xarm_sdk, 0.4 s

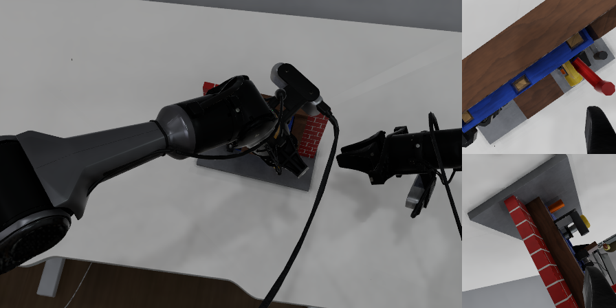R 348 -166 127, 7 80 -60, -80 40 44, 16. L 331 -43 179, 27 -21 -94, -64 -76 -1, 19. Camera 5 -17 886, 39 5 -92, 13 -99 0
right.set_servo_cartesian([348.0, -165.8, 126.7, 143.7, 42.0, -142.7])
right.set_gripper_position(132)
left.set_servo_cartesian([330.5, -43.4, 178.9, -179.5, -19.9, -40.3])
left.set_gripper_position(163)

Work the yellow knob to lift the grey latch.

right.set_servo_cartesian([348.2, -165.8, 126.6, 143.7, 42.0, -142.7])
right.set_gripper_position(134)
left.set_servo_cartesian([318.7, -55.6, 178.0, -181.2, -20.9, -43.4])
left.set_gripper_position(159)
